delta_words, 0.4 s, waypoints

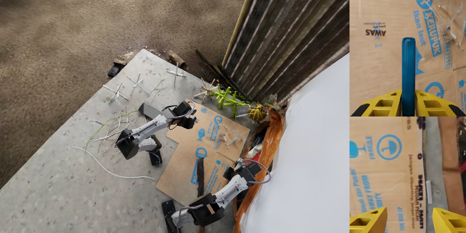R 328 1056 78, 2 99 10, 83 3 -55, 43. L 97 992 381, 56 82 8, 71 -44 -55, 11. Camera 1137, 0 92 40, 100 0 0

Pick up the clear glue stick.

R right 25 down 27 near 20 tipnear 9 ccw 9 tipright 3 open 1 L left 51 down 37 away 40 tipaway 2 ccw 12 tipleft 9 close 11
